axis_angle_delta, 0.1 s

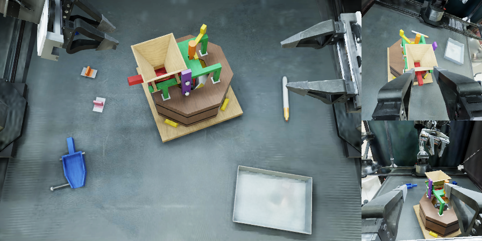R -8 -174 297, -3 100 2, 100 3 4, 62. L 55 113 281, 5 -85 -52, -94 -22 27, 31. Camera -247 -8 722, 33 1 -94, 0 -100 0

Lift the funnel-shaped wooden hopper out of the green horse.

left position: 1.6 -1.6 -0.3; rotation: 0.73 0.68 -0.04 9.9; gripper: 3.0
